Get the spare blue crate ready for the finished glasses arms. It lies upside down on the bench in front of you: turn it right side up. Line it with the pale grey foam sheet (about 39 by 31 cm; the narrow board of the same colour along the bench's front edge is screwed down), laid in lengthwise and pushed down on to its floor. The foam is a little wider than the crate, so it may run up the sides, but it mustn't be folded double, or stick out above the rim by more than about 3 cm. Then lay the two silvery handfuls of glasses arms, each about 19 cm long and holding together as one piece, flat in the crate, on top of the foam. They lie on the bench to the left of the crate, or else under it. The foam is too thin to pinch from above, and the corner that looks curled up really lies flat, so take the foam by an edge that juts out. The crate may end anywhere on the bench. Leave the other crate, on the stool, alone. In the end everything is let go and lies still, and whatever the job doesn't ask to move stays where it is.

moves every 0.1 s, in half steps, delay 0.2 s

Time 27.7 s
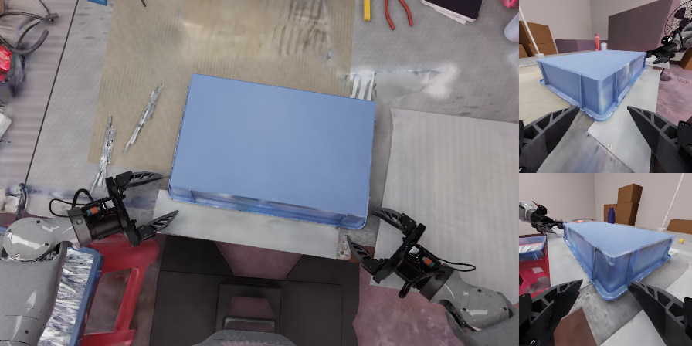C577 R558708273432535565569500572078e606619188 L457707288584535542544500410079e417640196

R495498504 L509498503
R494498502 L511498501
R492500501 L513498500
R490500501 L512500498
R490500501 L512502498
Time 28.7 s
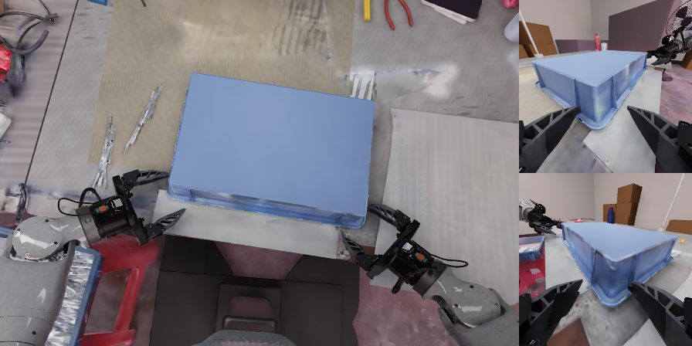C577 R556709275433535565570500572079e605620188 L460707289584535543545500411079e418640196

R488498496 L509500495
R488498496 L509500495
R488498496 L509500495
R488498496 L509500495
R488498496 L509500495
R488498496 L509500495
R488498496 L509500495
R488498496 L509500495
R488498496 L509500495
R488498496 L509500495
R488498496 L509500495
R489486497 L511488496
R489474497 L514476497
R489466499 L515468501
R487464498 L515466501
R485468499 L515470499
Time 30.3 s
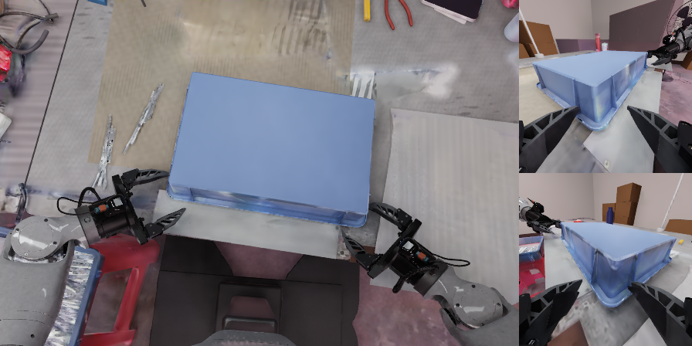C577 R556706275434536566570500571079e606618187 L460704289583535543546500411079e418640194

R487468498 L515470499
R487466498501496504500 L515468499
R487464500501494504500 L515466499
R487462500501494504500 L514466497
R487466500 L514470497
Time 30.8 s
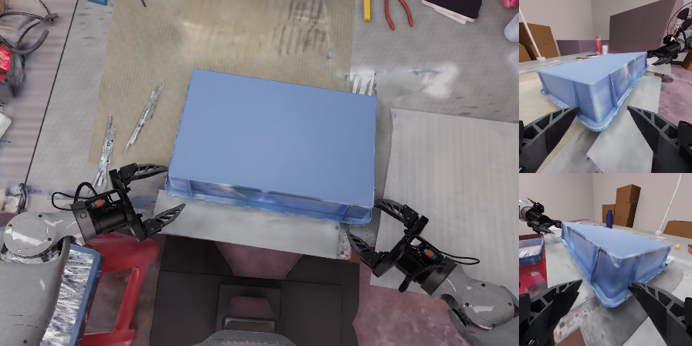C577 R556699276433536565570500571080e610612188 L461697290583535543546500411079e417638192

R485468499 L514470497
R487464500 L513468496
R487462500 L513464496
R487462498501494502500 L513466496
R487468498501494502500 L512470498
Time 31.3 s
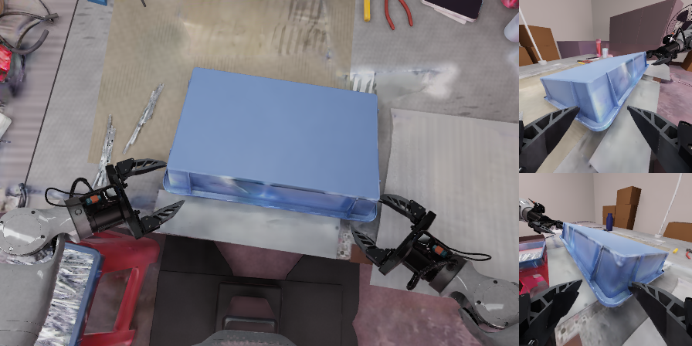C577 R557692278433535565570500572080e613606189 L462690291583535543546500411079e416636190

R487468498503494501500 L513470496
R486464496501494504500 L513466494
R486462496501494504500 L513464494501506497500
R488462496501494502500 L513464494501506497500
R487466494501494504500 L513470494
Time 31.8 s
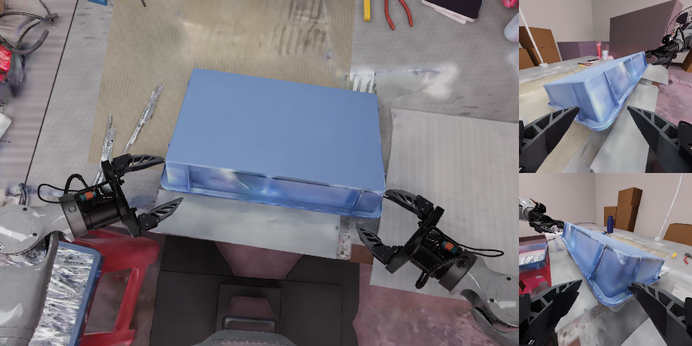C577 R557686278432536564568500573080e617599193 L462684291583535543546500411079e415635188

R485468494501494504500 L513470494
R486466496 L513466494
R486464496501494502500 L510464492
R487466492501492502500 L510466492
R484478484496490501500 L509470495
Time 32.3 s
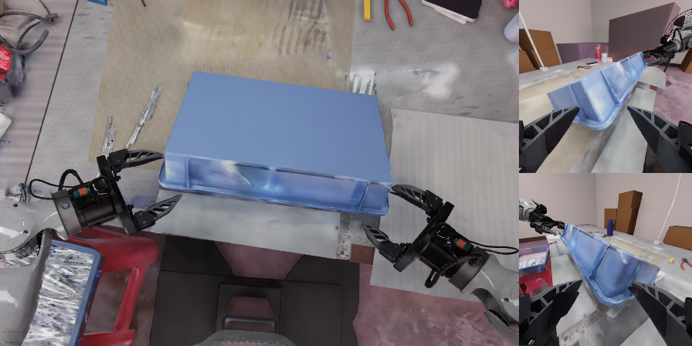C577 R558677280432534565568499573080e620587203 L463676291584535542545500411079e413633187

R485478482496492501500 L508468493
R489468491499494503500e496464518 L510464492501506497500
R490464495501494502500e497466509 L510464492501506497500
R489460499503494501500 L510464492
R489466497501494502500 L509468491
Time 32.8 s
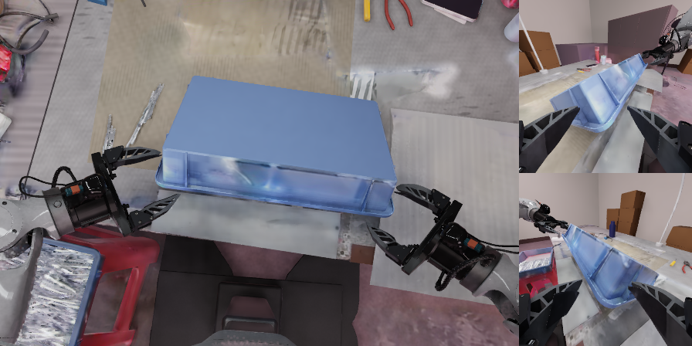C577 R558672278429535561566500575080e620573220 L463670291584535541544500410079e412632186

R490468495501494502500e496474499 L509468489
R489466493501494504500e497474491 L509466489500506500500
R491462497503496503500 L509464489502506499500
R490462495 L509464489
R489468493 L507470489
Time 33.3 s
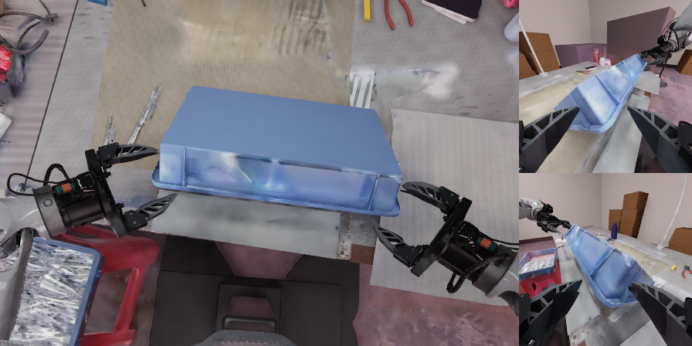C577 R559665277428535560564500577080e619565221 L463663289585535540543500410079e411630184

R491468492501494502500e496478482 L508470487
R491466492501494502500e497476473 L508468487499506498500
R493460498503496503500 L508464487499506498500
R492462494501494504500 L506464487
R491470492e494480483 L506470487
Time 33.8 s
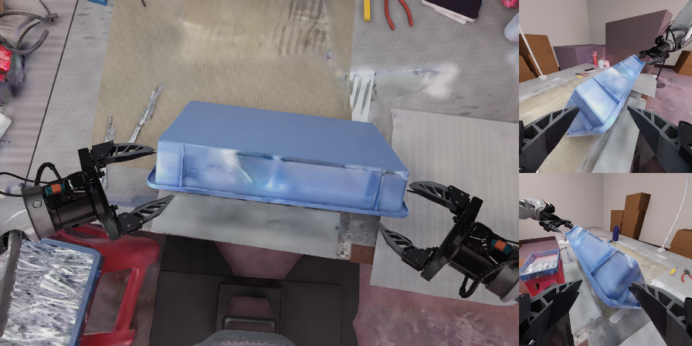C577 R559658276427536558562500579080e617558220 L464656288585535539542500409079e410628183

R491470491e497482472 L506472487
R492464494503496503500 L506468485501506497500
R493464492503494501500 L507466483501506497500
R492466490 L505468484
R492472490e496484470 L506472485
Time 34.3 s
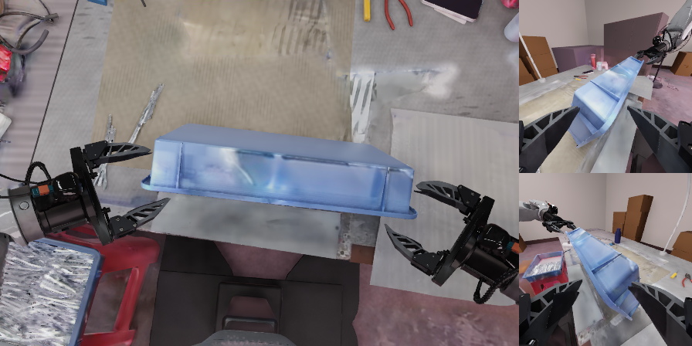C577 R559652274425535556559500580080e615552217 L464650285586535537540500408079e410626181

R492482494e502498468 L506482492e491488497
R493486504 L504490494e489490499
R492492503 L505496496
R492496501 L505496496
R492496501 L505496496
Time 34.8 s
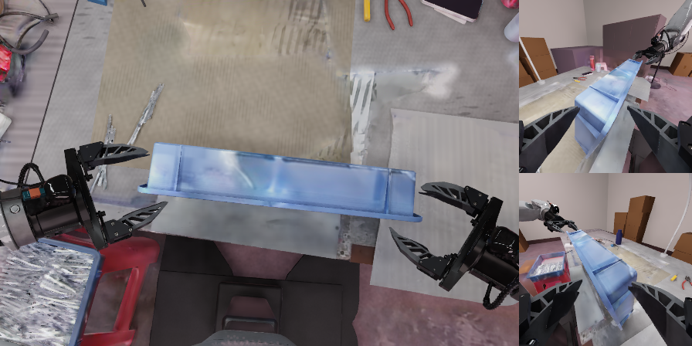C577 R559649273424536555559500581079e614550215 L464647284586534537540500408079e409624180

R493496498 L505496496
R493496498 L505496496
R493496498 L505496496
R493496498 L505496496
R493496498 L505496496
R493496498 L505496496
R493496498 L505496496
R493496498 L505496496
R492504507499498503500 L508504506
R491512516497500505500 L511512513497500499500
R491518518497500503500e516538480 L513520515495500497500
R487522513495500504500e517540475 L515524512493500498500
R500500500500500500500 L500500500500500500500
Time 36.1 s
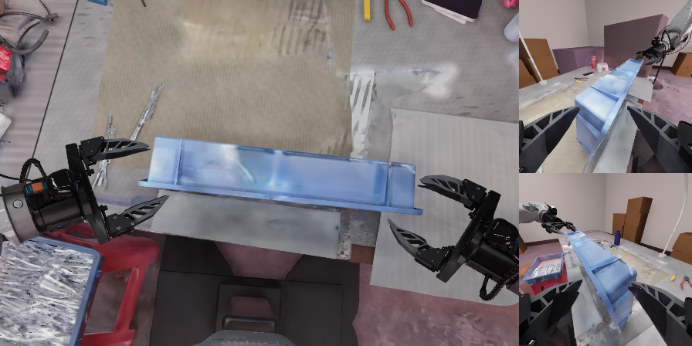C577 R559649276425534556560500580080e615551214 L464647286586534538541500409079e408625182

R500500500500500500500 L500500500500500500500
R499498490 L499502504
R499498490 L500504506
R500500494e499496498
hold
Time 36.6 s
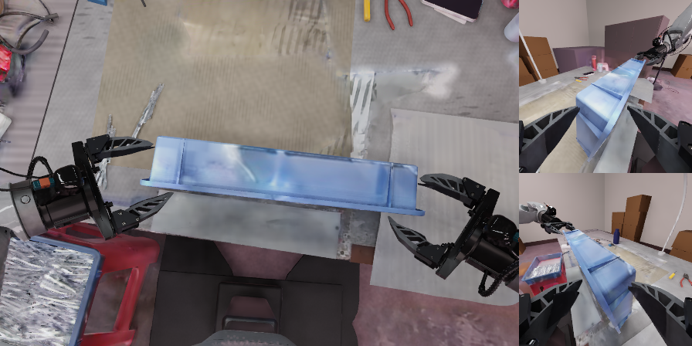C577 R559650277425535556561502579079e616553213 L465649287586534538541498409079e408626183

hold
hold
hold
R494502500 L504502501
R487502500 L510500499
R491500511 L511500509
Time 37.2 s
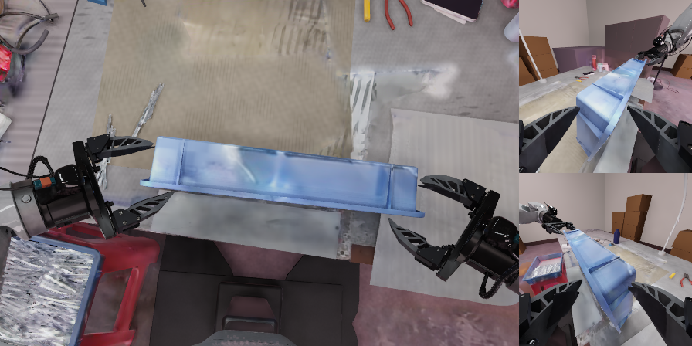C577 R559650276426536556561502579079e616553213 L465649288586534539542498409079e408627184

R494500521501494502500e510524480 L512500517500504500500
R496500525503492501500e511530477 L511500522502506499500
R494498527503494501500 L511500522502508499500
R493496517 L510498511500506500500
R493496517 L510498511
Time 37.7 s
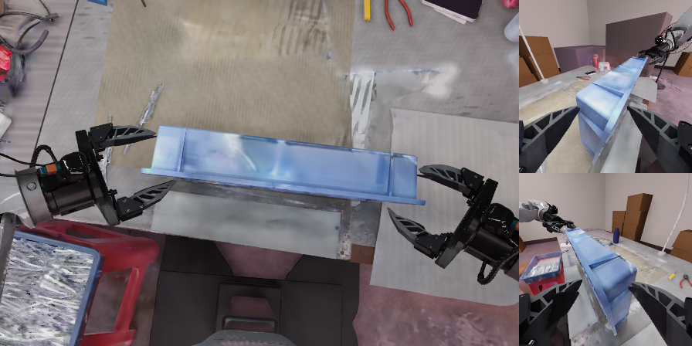C577 R560651281425536556560501580080e617556210 L466650293585535539542500409079e406628188

R493498523 L512500517
R494498527501498504500 L513500521497502497500
R494498527 L513500521
R493498517 L513498513
R493498517499500503500 L513498513497502499500
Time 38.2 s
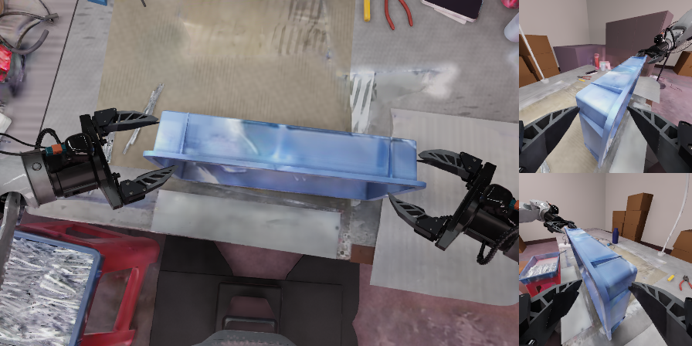C577 R560652288425536555559501580080e619562210 L466651300585536538542499409079e404630195

R493498523497502503500 L514500516497500497500
R494498527497502503500 L513500521
R494498527497502505500 L513500521497500497500
R493498517 L513498513
R494498519499500503500 L513498513497500497500
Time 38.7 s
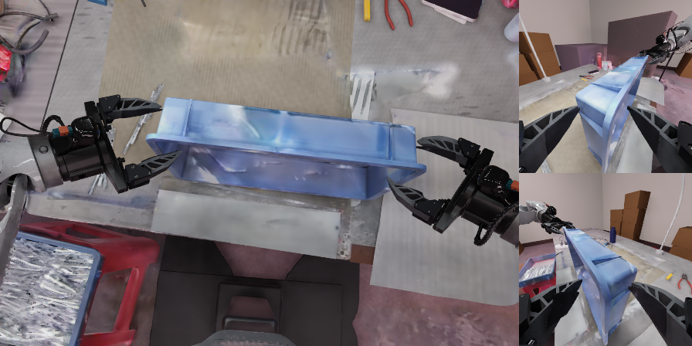C577 R561653294426537556562505579080e620567209 L467652306584536539544497410079e403632201

R496500525497502503500 L515498518494500496500
R494500527497502505500 L516498522494500496500
R494500527497502505500 L516500522494500496500
R494496519 L515496512
R494496519497502503500 L515496512497500497500
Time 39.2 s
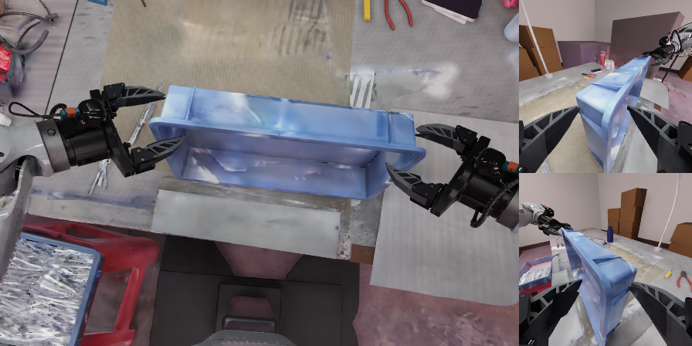C577 R561654299427538557563508577080e621573209 L468653311583538540546493412079e403634206

R494498525495504504500 L515498518496498495500
R495500529497504505500 L516498522496498495500
R495500529497504505500 L516498522496498495500
R494498521 L513496513
R494498519499502503500 L513498513496500495500
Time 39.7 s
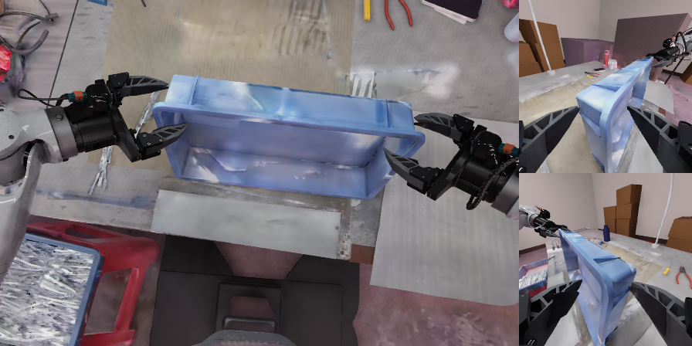C577 R562656305428539558566512574080e621580208 L469654317582539542549489414079e404636211

R495500523497502505500 L515500518494498496500
R496500527496504506500 L516502522494498496500
R497502528495504504500 L516502522494498496500
R496500518 L515500514494500496500
R496500518497502505500 L515500512494500496500
